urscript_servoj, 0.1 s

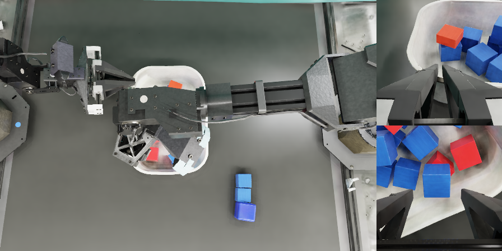R joints 3 39 -32 0 85 -148, -33 59 105, 0 -3 -100, -88 47 -2, 45. L joints 27 15 69 22 -71 -3, 97 118 75, 11 -97 -23, -99 -11 1, 0. Camera -137 -4 677, 21 -3 -98, 1 -100 4
servoj([0.0585, 0.6740, -0.5659, -0.0048, 1.4861, -2.5827]) # right
rq_move(50) # right
servoj([0.4752, 0.2611, 1.2047, 0.3865, -1.2413, -0.0586]) # left
rq_move(255) # left

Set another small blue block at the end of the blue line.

servoj([0.0493, 0.6666, -0.5636, -0.0069, 1.4671, -2.5923]) # right
rq_move(45) # right
servoj([0.4723, 0.2711, 1.2004, 0.3981, -1.2216, -0.0570]) # left
